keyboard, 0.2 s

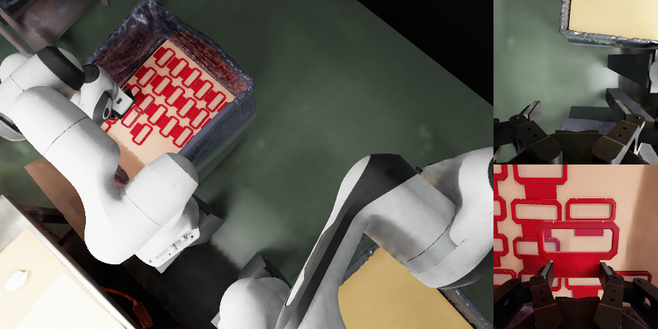R -473 1350 462, 0 100 0, -58 -1 -81, 53. L 295 703 61, 4 100 2, -67 4 -74, 85. Camera 1079, 0 98 18, 100 0 0

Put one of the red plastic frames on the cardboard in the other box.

R> d16 r19 s3 x40 L> d2 r12 w1
